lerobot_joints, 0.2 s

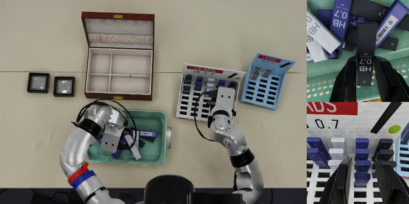R joints -42 -38 15 -7 75 49 -55, 398 -170 116, 86 -11 -50, -12 -99 2, 29. L joints -82 54 -73 23 37 -73 -57, 289 160 55, 4 6 -100, 25 97 6, 19. Camera 1 35 1367, 28 1 -96, 3 -100 0
{"right_j1.pos": -42.3, "right_j2.pos": -38.0, "right_j3.pos": 14.8, "right_j4.pos": -7.1, "right_j5.pos": 74.9, "right_j6.pos": 49.1, "right_j7.pos": -54.6, "right_grip.pos": 36, "left_j1.pos": -82.1, "left_j2.pos": 54.2, "left_j3.pos": -73.3, "left_j4.pos": 23.2, "left_j5.pos": 37.4, "left_j6.pos": -73.0, "left_j7.pos": -57.4, "left_grip.pos": 24}

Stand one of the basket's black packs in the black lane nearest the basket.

{"right_j1.pos": -52.5, "right_j2.pos": -37.2, "right_j3.pos": 13.9, "right_j4.pos": -6.5, "right_j5.pos": 81.5, "right_j6.pos": 56.2, "right_j7.pos": -63.9, "right_grip.pos": 36, "left_j1.pos": -87.7, "left_j2.pos": 58.6, "left_j3.pos": -73.3, "left_j4.pos": 11.8, "left_j5.pos": 27.9, "left_j6.pos": -63.8, "left_j7.pos": -66.2, "left_grip.pos": 9}
